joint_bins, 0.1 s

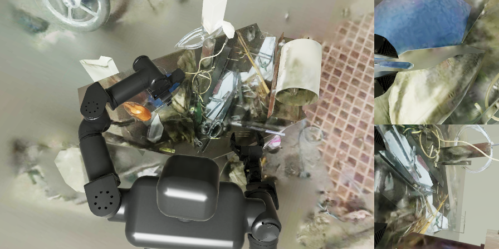R joints 45 -10 -6 -147 -10 25 4, 363 -235 103, 95 13 -30, 13 -99 0, 94. L joints -88 28 -93 -76 91 77 8, 509 139 27, 10 -6 -99, -72 -69 -3, 19. Camera 5 3 1254, 30 2 -95, 8 -100 1

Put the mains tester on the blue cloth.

128 128 128 128 128 128 128 255 128 128 126 128 128 126 128 52
